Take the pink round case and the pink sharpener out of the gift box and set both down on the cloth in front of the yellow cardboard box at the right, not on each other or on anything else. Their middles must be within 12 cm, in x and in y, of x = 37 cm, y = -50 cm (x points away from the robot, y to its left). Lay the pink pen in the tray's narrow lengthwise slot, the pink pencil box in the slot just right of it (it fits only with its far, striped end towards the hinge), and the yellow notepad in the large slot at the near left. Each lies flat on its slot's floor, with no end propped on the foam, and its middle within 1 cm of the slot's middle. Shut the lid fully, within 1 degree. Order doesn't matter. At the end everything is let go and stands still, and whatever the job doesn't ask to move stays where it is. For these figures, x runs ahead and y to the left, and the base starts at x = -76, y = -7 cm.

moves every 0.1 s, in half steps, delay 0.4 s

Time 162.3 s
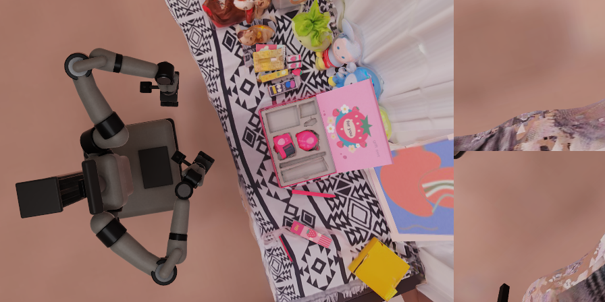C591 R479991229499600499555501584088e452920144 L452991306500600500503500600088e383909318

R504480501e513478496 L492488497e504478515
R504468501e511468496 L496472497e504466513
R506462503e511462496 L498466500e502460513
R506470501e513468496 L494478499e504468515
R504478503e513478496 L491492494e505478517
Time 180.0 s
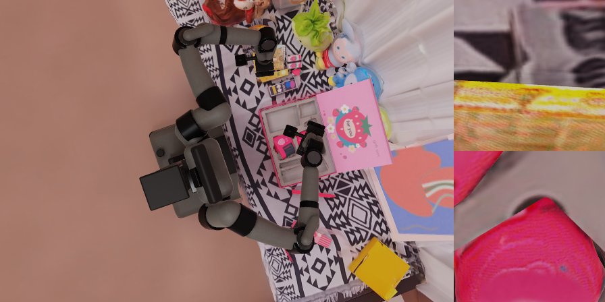C591 R586984258500600500535500594090e565899176 L541993336499600499487501599088e472909339

R499506497
R501506498
R501506498
R501506498
R501506498
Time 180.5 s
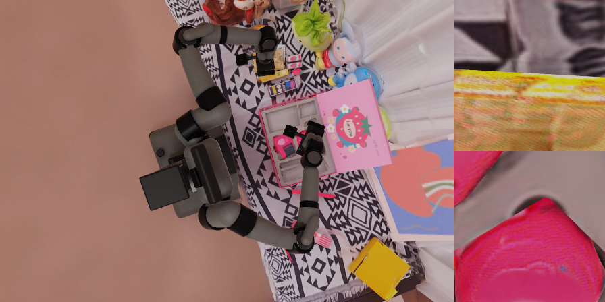C591 R586984258500600500535500594090e565899176 L542992336500600500487500599088e472909339

R501506498
R501506498500502500472 L497498501500500500475
R501506498500500500472 L497498501500500500475
R498506499500500500483 L501498498500502500486
R498506499500500500486 L501498498500502500487
R499506497500502500486 L501498498500500500487
R499506497499502502486
R496506499
R497506497
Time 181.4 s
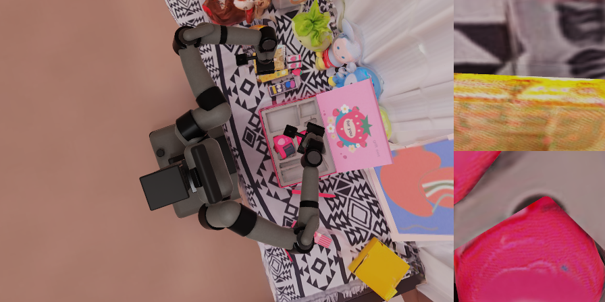C591 R586984258500600500535500594076e565899176 L542992336500600500487500599077e472909339

R497506497
R497506497
R496506499
R497506497
R497506497
R497504497
R497506497
R497506497
R497506497
R497506497
R496506499
R499486497 L500490500
R499466497 L500480500
R501432496 L502462501
R503402499 L502448505
R510406467 L502436505
R510426431501498498490 L501434503
R510464383 L502436501
R510486359498500499490 L503436497
R508496350 L506444479
